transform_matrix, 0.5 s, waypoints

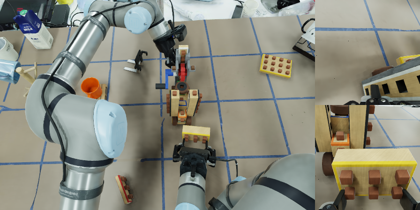R 364 -124 61, 81 -19 -56, -17 -98 9, 77. L 659 -85 81, -50 -42 -76, -87 27 42, 0. Camera 177 -20 802, 42 4 -91, -2 -100 -5
right matrix: 0.563 -0.171 0.809 0.364 -0.021 -0.981 -0.192 -0.124 0.826 0.091 -0.556 0.061; gripper: 0.077
left matrix: -0.035 -0.868 -0.496 0.659 -0.866 0.274 -0.418 -0.085 0.498 0.415 -0.761 0.081; gripper: 0.000

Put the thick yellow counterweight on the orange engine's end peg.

right matrix: 0.505 -0.038 0.862 0.378 -0.013 -0.999 -0.036 -0.077 0.863 0.007 -0.506 0.037; gripper: 0.037
left matrix: -0.036 -0.868 -0.496 0.659 -0.866 0.274 -0.417 -0.085 0.498 0.415 -0.761 0.081
